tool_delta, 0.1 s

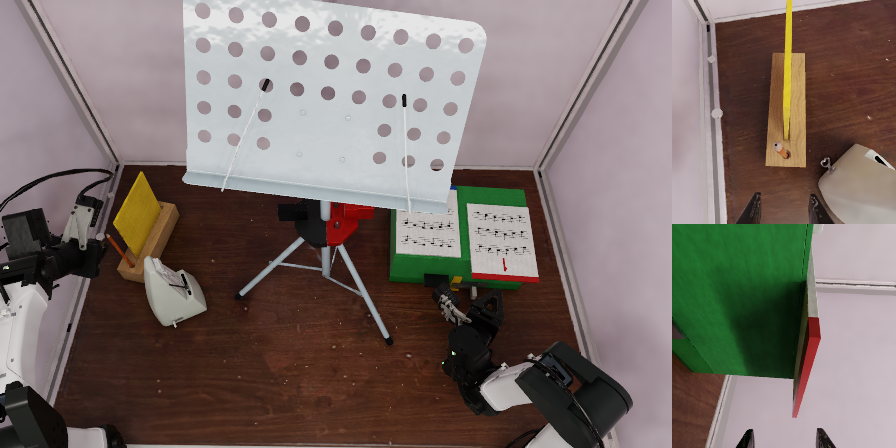R 342 989 437, 54 6 84, -1 -100 8, 34. L -468 905 507, 13 74 66, 98 2 -22, 27. Camera 1113, 1 85 53, 100 -1 0

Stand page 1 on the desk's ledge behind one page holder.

R498509503498498505501 L500500502498499500501
